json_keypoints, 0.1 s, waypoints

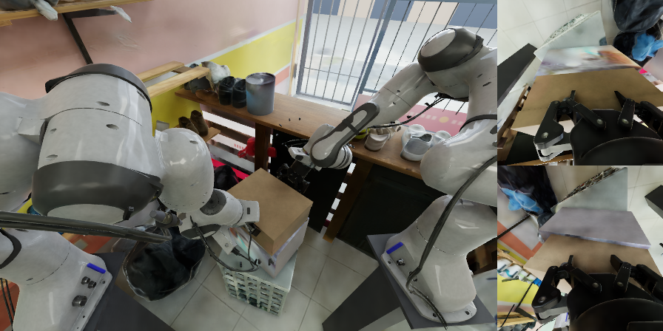R 378 -177 -124, -20 51 -84, -74 -64 -22, 88. L 225 -7 -116, 37 -27 -89, 76 64 12, 88. Camera -235 0 624, 73 -3 -69, -6 -100 -2
{"right": {"points": [401.5, -238.4, -23.2, 418.0, -142.5, -111.9, 338.2, -212.1, -135.6]}, "left": {"points": [180.4, 25.1, -9.2, 265.8, 27.1, -109.4, 183.2, -41.8, -122.6]}}

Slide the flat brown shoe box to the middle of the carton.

{"right": {"points": [406.0, -228.0, -28.9, 421.3, -128.0, -113.2, 343.3, -197.9, -140.7]}, "left": {"points": [185.9, 30.5, -18.2, 272.9, 34.1, -116.8, 192.7, -36.6, -131.2]}}
